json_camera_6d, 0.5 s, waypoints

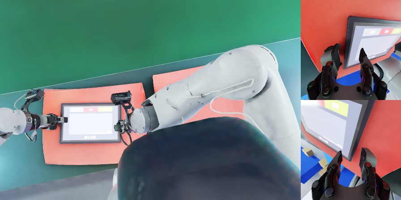R -116 108 903, -50 21 84, 83 -15 54, 44. L -357 83 914, 43 6 90, 88 -24 -41, 44. Camera 958, 0 -15 -99
{"right": {"position": [-0.116, 0.108, 0.903], "rotation": [-0.234, -0.967, 0.099, 0.831, -0.146, 0.537], "gripper": 0.044}, "left": {"position": [-0.357, 0.083, 0.914], "rotation": [-0.189, -0.970, 0.152, 0.883, -0.236, -0.406], "gripper": 0.044}}

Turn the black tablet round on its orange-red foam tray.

{"right": {"position": [-0.130, 0.104, 0.906], "rotation": [-0.232, -0.969, 0.089, 0.832, -0.150, 0.534], "gripper": 0.044}, "left": {"position": [-0.343, 0.082, 0.915], "rotation": [-0.192, -0.970, 0.150, 0.881, -0.238, -0.408], "gripper": 0.044}}
